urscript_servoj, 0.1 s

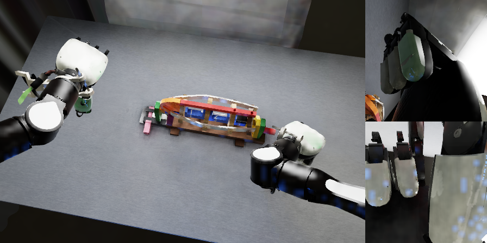R joints -32 -80 59 -69 -87 52, 411 -208 17, 27 22 -94, -63 78 0, 35, tips 39 103 69, 42 46 78, 24 77 -1, 40 74 -13, 55 71 -26. L joints 30 -39 51 104 31 -35, 484 294 138, 17 -3 -99, 98 -11 17, 89, tips 14 -131 84, 17 -18 93, 15 -74 14, 32 -73 3, 49 -72 -7. Camera 152 16 750, 40 6 -92, 14 -99 0
servoj([-0.5544, -1.4037, 1.0341, -1.2028, -1.5179, 0.9004]) # right
rq_move(163) # right
set_thumb([0.039, 0.103, 0.069]) # right
set_index([0.042, 0.046, 0.078]) # right
set_middle([0.024, 0.077, -0.001]) # right
set_ring([0.040, 0.074, -0.013]) # right
set_little([0.055, 0.071, -0.026]) # right
servoj([0.5158, -0.6853, 0.8960, 1.8163, 0.5411, -0.6074]) # left
rq_move(15) # left
set_thumb([0.014, -0.131, 0.084]) # left
set_index([0.017, -0.018, 0.093]) # left
set_middle([0.015, -0.074, 0.014]) # left
set_ring([0.032, -0.073, 0.003]) # left
set_little([0.049, -0.072, -0.007]) # left

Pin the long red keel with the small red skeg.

servoj([-0.5704, -1.4187, 1.0527, -1.2102, -1.5064, 0.9134]) # right
rq_move(171) # right
set_index([0.042, 0.045, 0.078]) # right
rq_move(0) # left
